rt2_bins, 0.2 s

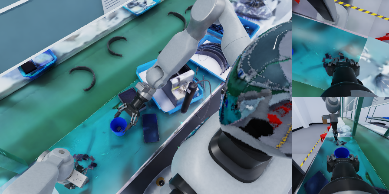R 396 56 85, 3 85 -53, 100 -4 0, 73. L 345 330 15, 1 0 -100, -30 95 -1, 31. Camera 37 236 964, 37 -38 -85, -71 -70 0

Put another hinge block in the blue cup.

0 128 128 128 128 128 128 104 128 128 128 128 128 128 211
